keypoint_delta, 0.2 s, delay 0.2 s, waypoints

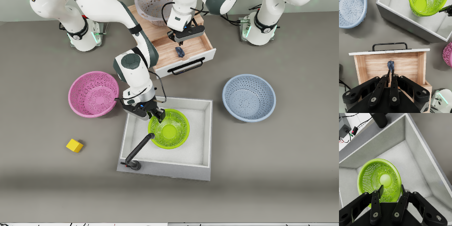R -100 911 300, 15 95 -29, -84 27 46, 59. L 25 783 638, -5 100 5, -94 -3 -34, 8. Camera 1026, -3 94 34, 100 4 0

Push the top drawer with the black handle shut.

R464430520527492490476508516 L520496473486496516472500502
